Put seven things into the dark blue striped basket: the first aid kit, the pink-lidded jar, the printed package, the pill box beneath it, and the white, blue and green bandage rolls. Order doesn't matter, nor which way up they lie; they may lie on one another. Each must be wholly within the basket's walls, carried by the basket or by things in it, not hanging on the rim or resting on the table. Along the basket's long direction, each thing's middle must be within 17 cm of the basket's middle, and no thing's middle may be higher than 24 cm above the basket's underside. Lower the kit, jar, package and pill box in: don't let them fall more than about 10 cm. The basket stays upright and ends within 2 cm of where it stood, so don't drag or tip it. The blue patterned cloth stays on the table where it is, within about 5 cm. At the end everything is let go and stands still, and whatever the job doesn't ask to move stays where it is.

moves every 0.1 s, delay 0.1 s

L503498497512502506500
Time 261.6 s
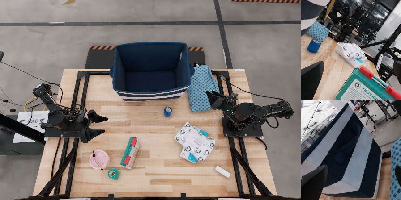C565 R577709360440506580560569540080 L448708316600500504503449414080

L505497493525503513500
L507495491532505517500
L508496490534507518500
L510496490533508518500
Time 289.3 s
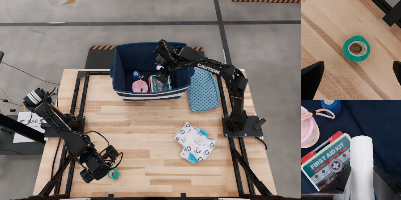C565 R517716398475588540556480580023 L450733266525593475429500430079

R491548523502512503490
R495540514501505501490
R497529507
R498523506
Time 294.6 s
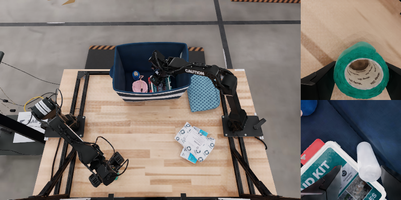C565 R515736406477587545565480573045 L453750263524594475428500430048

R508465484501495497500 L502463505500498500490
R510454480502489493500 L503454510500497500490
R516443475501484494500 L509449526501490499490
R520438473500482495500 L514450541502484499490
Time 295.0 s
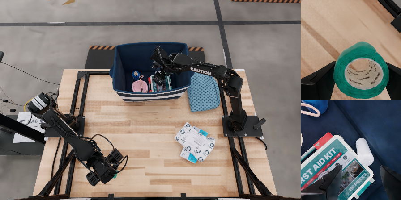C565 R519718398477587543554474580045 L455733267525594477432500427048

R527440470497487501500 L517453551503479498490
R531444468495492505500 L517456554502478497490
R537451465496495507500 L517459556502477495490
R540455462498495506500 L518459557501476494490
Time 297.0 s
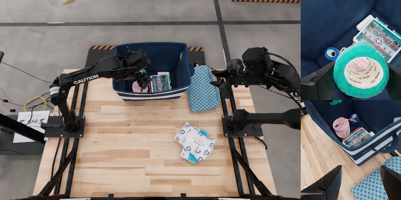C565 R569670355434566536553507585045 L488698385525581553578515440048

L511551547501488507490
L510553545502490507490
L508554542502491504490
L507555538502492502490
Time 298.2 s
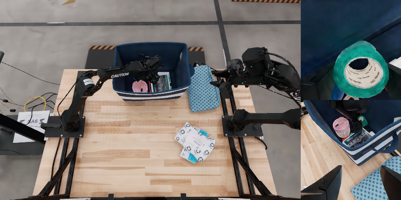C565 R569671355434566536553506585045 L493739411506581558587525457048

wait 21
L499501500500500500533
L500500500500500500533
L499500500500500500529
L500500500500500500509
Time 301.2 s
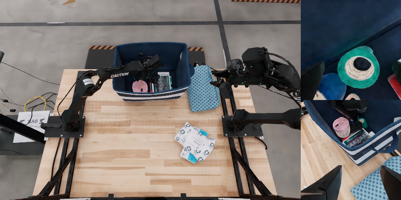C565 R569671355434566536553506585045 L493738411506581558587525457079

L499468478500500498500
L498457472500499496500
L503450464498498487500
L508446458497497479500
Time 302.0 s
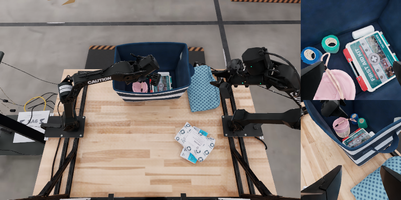C565 R569671355434566536553506585045 L498702381538575554589486456079

L512458444506517485500
L513462441510521489500
L513471438516526495500
L513478435520529498500
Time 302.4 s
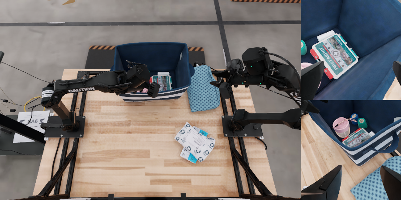C565 R569671355434566536553506585045 L504686357564561547570479431079

L514497434514527496500
L515511434505524493500
L516531447486515491500
L517546458472510491500
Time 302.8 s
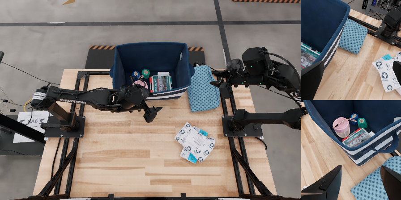C565 R569671355434566536553506585045 L510689332582551527541481411079

L516552472463505493500
L515553478461503496500
L514549484461503498500
L515547487461503500500
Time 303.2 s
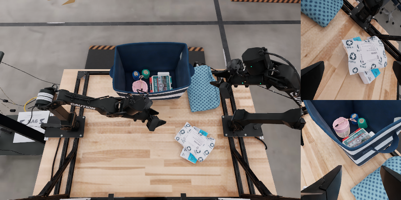C565 R569671355434566536553506585045 L516710322586552496536434434079

L518546490461503503500
L520545491461504505500
L526541490469505505500
L532538488476506503500
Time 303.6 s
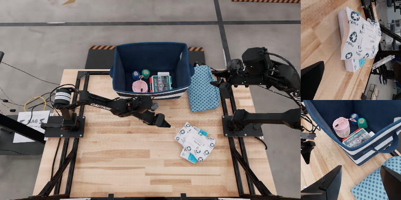C565 R569671355434566536553506585045 L524729318582547466540412474079

L528526489489503501500
L521516491497501500500
L511506495
L504503499
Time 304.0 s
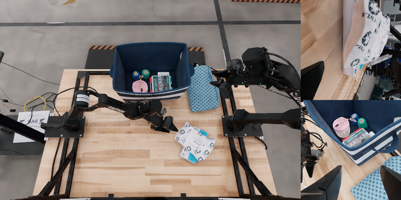C565 R569671355434566536553506585045 L532738314580544460540410481079

hold
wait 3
L510504496500499500500
L519509491
L525509488500498500500
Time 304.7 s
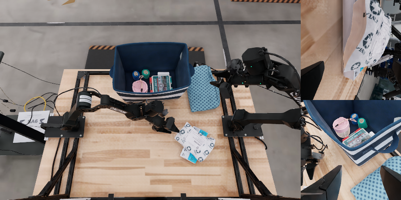C565 R569671355434566536553506585045 L536739313581544461540410481079

L527507488
L524503489
L519502492
L516501493
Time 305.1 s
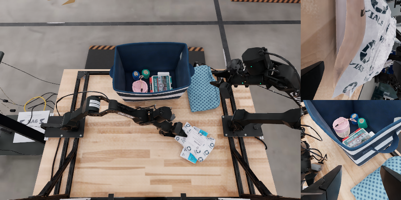C565 R569671355434566536553506585045 L545742308581544462540410481079

L515500494
L509500496
L503500499
hold
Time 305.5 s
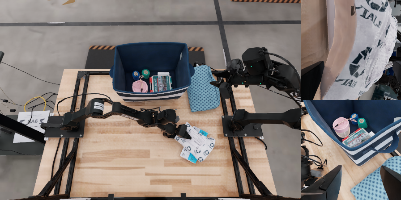C565 R569671355434566536553506585045 L549742307581545462540410481079

hold
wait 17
L500500500499500500460
L500500500500500500460
L500501500500500500460
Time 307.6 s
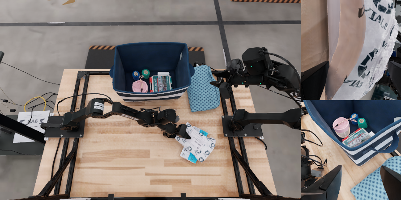C565 R569671355434566536553506585045 L549742306581544462540410481051

L500500500500500500460
L499504500500500501460
L499504500500500501460
L498505500500500501460
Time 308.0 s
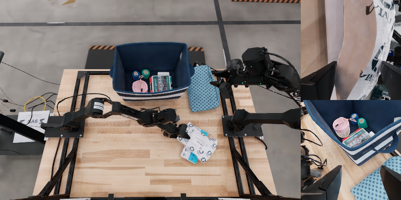C565 R569671355434566536552506585045 L549741306582543461539410481048

L499503500
L499504500
L499504500
L499504500
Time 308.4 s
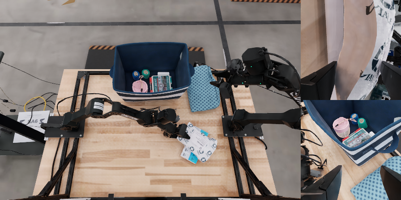C565 R569671355434566536552506585045 L549741306582543461539410481048

L499504500
L499503500
L499504500
L499505500
L499504500
L499504500
L499504500
L499503500
R498502489502492495534 L499502500
R496504478504483490534 L499502500
R494506468508473485522
R494507464509469483500
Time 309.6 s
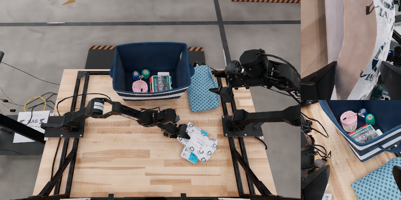C565 R568672348435572526534497594078 L549741306582543461539410481047

R494507461511466484500
R494507462511466486500
R495507462512465488500 L499490500
R496508462513465489500 L499479500
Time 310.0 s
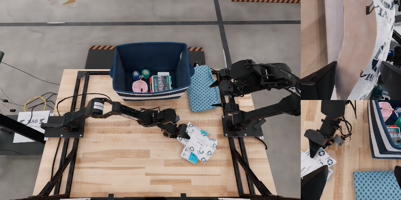C565 R565674333443582507484480597078 L549740306581543461539410481047

R497509463514465491500 L497461503502498500490
R497509463514464493500 L496447506503497499490
R497511462515464495500 L488436516507493497460
R498513462515465496500 L482432522510491496460
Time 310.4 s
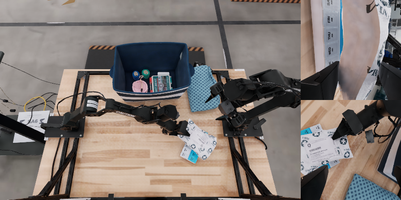C565 R564678318451587497437467571078 L546725309582547467542412479042

R498517462516466496500 L476434529511488496460
R498520462517466496500 L474436532511487495460
R498530461519467495500 L472438535509486494490
R498538462521468494500 L471439537506486494490
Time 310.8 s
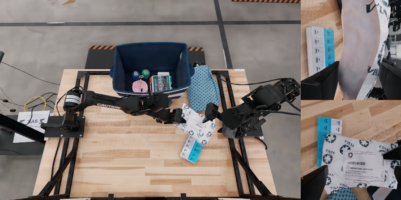C565 R563686303459591496412461526078 L537701322588546489542414473042

R497553472519481492500 L469445541502485494490
R498563481516493492500 L468448544499484494490
R501563497506515494500 L466455549492481495490
R504557509497530496500 L465462552487478496490
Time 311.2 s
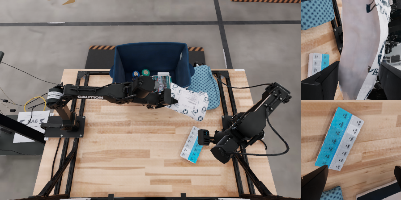C565 R562709294469594511405468506078 L524682340590542509543411483041

R504549515492534499500 L463474557484477498490
R503544512492530501500 L463483558484477500490
R500534506495516501500 L464502558491482509490
R499526502499504500500 L466516555497488517490
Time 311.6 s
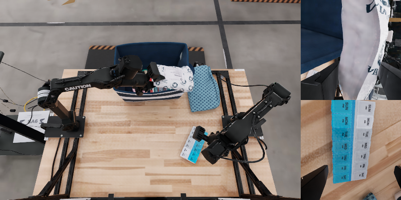C565 R564727299474596514417470547078 L510677363583549528547413516041

R499513500 L475535548502497525490
R500505500 L483547543504502528490
L493554534504505524490
L498555529503505520490
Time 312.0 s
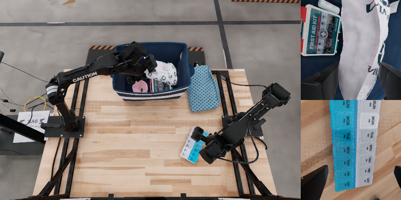C565 R564730300474596514416471545078 L501697381559575529576436513041

L505545518501503510490
L509534511501502503490
L509522507
L508516505
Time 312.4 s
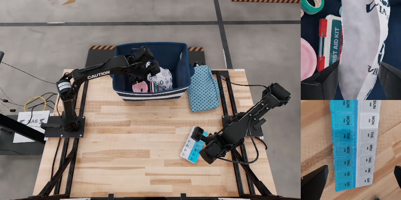C565 R564730300474596514416471545078 L503714386551581528582444510041

L504506502
L503498501
L502494501
L502494501
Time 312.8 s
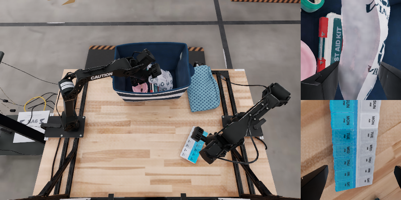C565 R564730299474596514416471545078 L504717386552581528582444510041

L502493501
L502494501
L502494500
L502494500
L501494501
L502494501
L502494501
L502494501
L502494501
L502494501
L502493501
L502494501
L502494500
L502494500
L502495500
L501495501
L502494501
L502494501
L502494501
L502494500
L502494501
R498509499 L502494501501500499534
R498520499 L502493501501500498534
R498530498 L502494500501500498529
R497534496500501500500 L501495501501500499509
R498529496 L501494501
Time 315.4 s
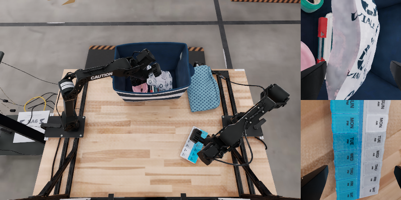C565 R563741299474596514416471545078 L504717386552581528582444510073

R499520497 L502494501
R497514500 L502495501
R494512502 L502496500
R492508504 L501496500
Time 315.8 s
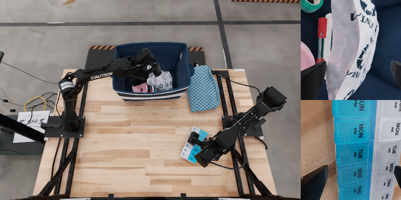C565 R562747298474596514416471546078 L504716386552581528582444510073

R491504506 L500497501
R494500504 L500497501
R497500501 L501497500
L501498500
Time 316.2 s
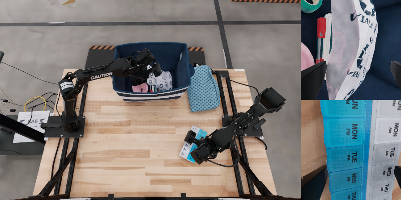C565 R559749300474596514416471546078 L504716386552581528582444510073

L501497500
L500498500
L500498500
hold
L500497501
L501497501
L500498501
hold
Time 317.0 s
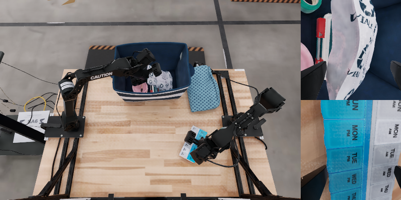C565 R559749300474596514416471546078 L504716386552580528582443510073

hold
L500498500
L500498500
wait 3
R501501500
R500501500
R500502500
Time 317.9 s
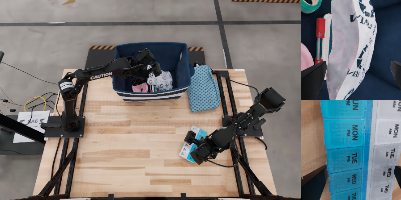C565 R559749300474596514416471546078 L504716386552580529582443510073

R500502500
R500502500
R500502500
R500502500
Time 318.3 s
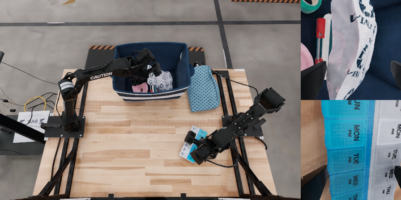C565 R559750300474596514416471546078 L504716386552580529582443510073

R500503500
R500502500
R501502500
R500502500
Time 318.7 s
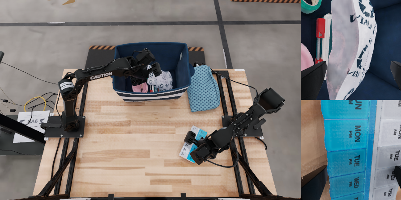C565 R559750300474596514416471546078 L504716386552580529582443510073

R500502500
R500502500
R501503500
R500500500
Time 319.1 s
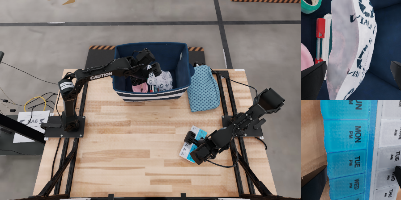C565 R559751300473595514416470546079 L504716387552580529582443510073

R500500500
hold
hold
R500502500
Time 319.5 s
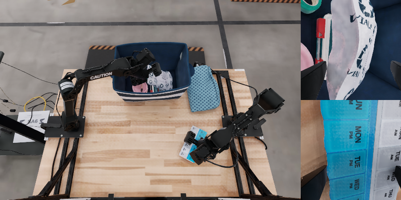C565 R559751300474595514416470546079 L504716387552580529582443510073

R500504500
R499504501
R497503503
R496503504
R495503503
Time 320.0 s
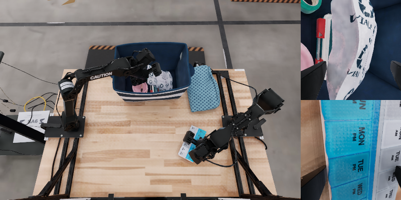C565 R557751301473595514417469546079 L504716387552580529582443510073

R495504504
R496505504
R497505503
R499505502
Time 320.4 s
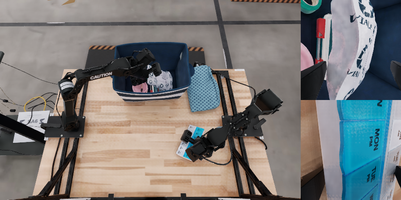C565 R554752302473595514417469546079 L504716387552580529582443510073

R500503501
R501502501
R502502500
R502502500
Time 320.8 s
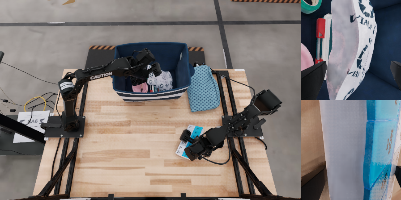C565 R554753302473595514417469546079 L504716387552580529582443510073

R502502500
R502502500
R502502500
R502502500
R502501500500500499494
R501501500500500499494
R501500501500500499488
R500499501500499499488
R500498502500500499488
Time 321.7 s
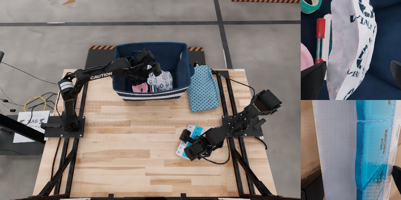C565 R553752303472595515417469547067 L504716387552580529582443510073

R499498501500500499488
R498497501499500500488
R498497502500500500488
R498497501500500500488
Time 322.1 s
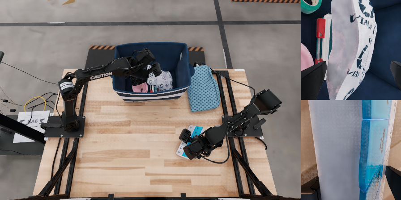C565 R553751303474595514417470547052 L504716387552580529582443510073

R497496501500499500488
R497496502500499500488
R497496502500500500488
R498497501500500500488
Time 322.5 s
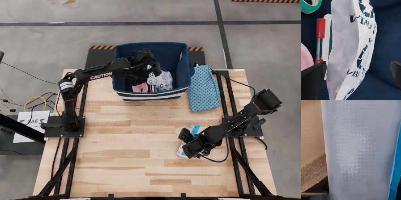C565 R552750304474595514416470546036 L504716387552580529582443510073

R499499500500500500488
R500499499500500500494
R500499499499500500494
R499499499499500500494
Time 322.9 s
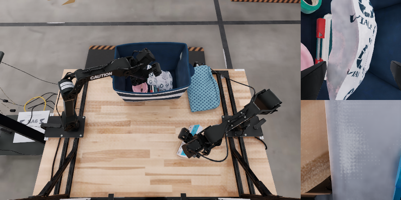C565 R552750304474596514416471546036 L504716387552580529582443510073

R500500500500500500504
hold
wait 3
R500489500500500500490 L495491497
R500478500 L490481493
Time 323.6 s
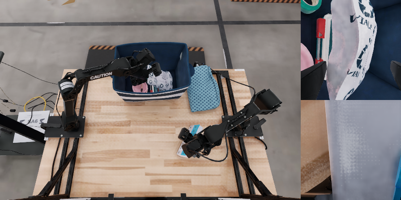C565 R552749304474596514416471546036 L503715386552580529582443510073

R497462503498504502490 L484466488499497499500
R495453506496508503490 L482455485498494499500
R489449513489520506490 L473449479498492500500
R484450519484529508490 L466448475497491500500
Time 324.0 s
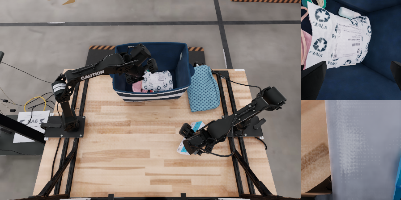C565 R550732306472595512423471557036 L496698380551580531581443516073

R481454523481533510490 L454458472498496501500
R480457523481533510490 L446465472498500501500
R481460524481533510490 L440473472500504500500
R480461524480532511490 L439477472500504498500
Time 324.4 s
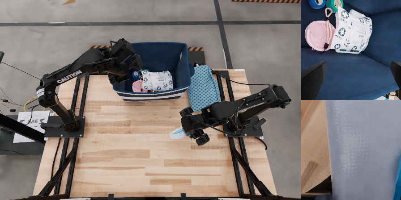C565 R542715316462593503463482591036 L476682370550581530580444519073

R480461525480531512490 L438482472502504496500
R480461526479531512490 L437484472503503494500
R480461527478531512490 L442488476505502491500
R479460527478530513490 L447490478506501489500
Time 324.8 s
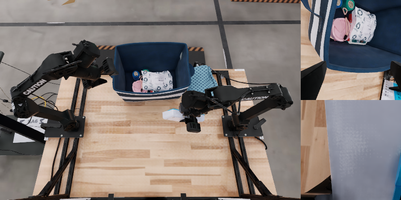C565 R534700326448585498508507599036 L451674359558575531576436513073

R479461528477529513490 L462493484506500490500
R478462529477528512490 L475495490505500492500
R479465532475527511490 L489498495503500496500
R479467532474527511490 L496500499
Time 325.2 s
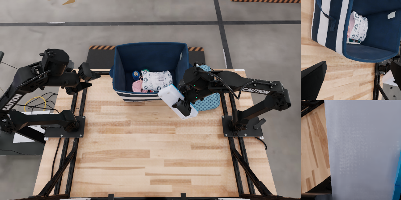C565 R525686337433574497542541581036 L439671354567565535568427507073

R479472534473527510490
R479477535473527508490
R479484538472527506490
R479489539472526505490
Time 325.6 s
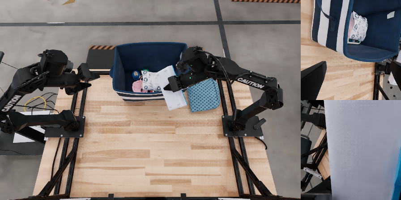C565 R517677351424565500560569540036 L439671354567565536568427507073

R477498543471526503490
R476502546471526502490
R473513551474525501490
R471520555478523500490
